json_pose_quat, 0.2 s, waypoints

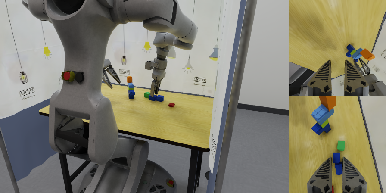R 574 -35 46, 3 17 -99, 98 -18 0, 44. L 449 186 124, -2 -61 -79, 92 -33 23, 58. Camera -604 -440 529, 86 35 -38, 37 -93 0
{"right": {"position": [0.574, -0.035, 0.046], "rotation": [0.056, -0.764, -0.640, -0.065], "gripper": 0.044}, "left": {"position": [0.449, 0.186, 0.124], "rotation": [0.263, 0.794, 0.515, -0.186], "gripper": 0.058}}

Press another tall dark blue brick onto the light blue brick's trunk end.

{"right": {"position": [0.572, -0.033, 0.030], "rotation": [0.056, -0.763, -0.641, -0.063], "gripper": 0.042}, "left": {"position": [0.449, 0.185, 0.124], "gripper": 0.060}}
